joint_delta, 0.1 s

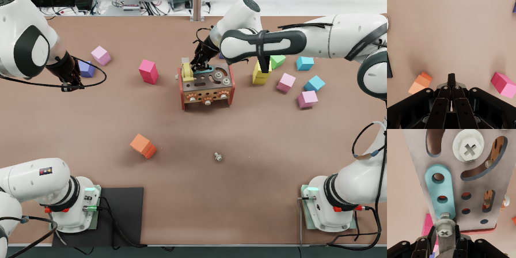R joints 2 41 46 -97 1 146 123, 519 28 192, -6 53 -85, -100 -6 3, 31. L joints 14 -44 -26 -145 -18 104 -92, 330 422 341, 0 0 -100, 100 1 0, 1. Camera -87 27 1040, 35 0 -94, 0 -100 0

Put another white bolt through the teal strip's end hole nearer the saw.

R511514493516504496500469 L500500500500500500500499
